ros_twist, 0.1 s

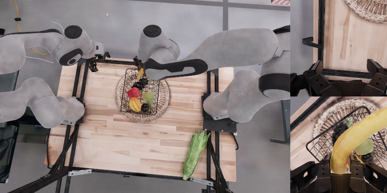R 182 4 233, -15 14 -98, -67 -74 0, 31. L 267 278 182, 1 -1 -100, -100 0 -1, 85. Camera -143 2 1130, 20 -1 -98, -4 -100 0

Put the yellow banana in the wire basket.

right_twist: {linear: {x: -0.014, y: 0.073, z: -0.013}, angular: {x: 0.03, y: 0.04, z: -0.05}}
right_gripper: {position: 0.000}
left_twist: {linear: {x: 0.000, y: 0.005, z: -0.002}, angular: {x: 0.00, y: 0.00, z: 0.00}}
left_gripper: {position: 0.085}
